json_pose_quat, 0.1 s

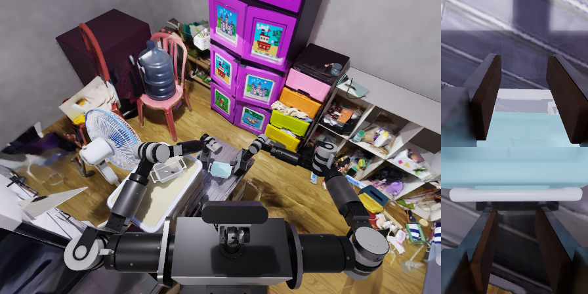R 552 -58 43, 6 31 -95, 98 -19 0, 22. L 585 112 46, 0 0 -100, 98 -19 0, 27. Camera -146 41 1333, 56 -1 -83, 0 -100 1
{"right": {"position": [0.552, -0.058, 0.043], "rotation": [0.100, -0.762, -0.628, -0.123], "gripper": 0.022}, "left": {"position": [0.585, 0.112, 0.046], "rotation": [0.000, -0.771, -0.636, -0.002], "gripper": 0.027}}

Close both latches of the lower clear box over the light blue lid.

{"right": {"position": [0.553, -0.056, 0.044]}, "left": {"position": [0.585, 0.109, 0.048], "rotation": [-0.001, -0.772, -0.636, -0.001], "gripper": 0.028}}
